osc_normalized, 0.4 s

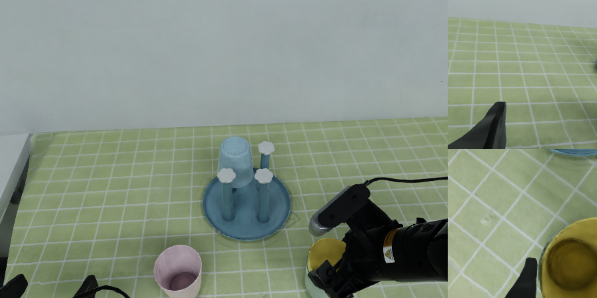R 219 -121 106, 35 28 -89, 62 -79 0, 75. L 176 266 156, 94 -16 -31, -12 -98 14, 100. Camera 10 31 573, 69 1 -72, -2 -100 -4

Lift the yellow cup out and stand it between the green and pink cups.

[0.001, 0.000, 0.325, 0.000, 0.000, 0.000, -0.40, 0.000, 0.000, 0.000, 0.000, 0.000, 0.000, -1.00]
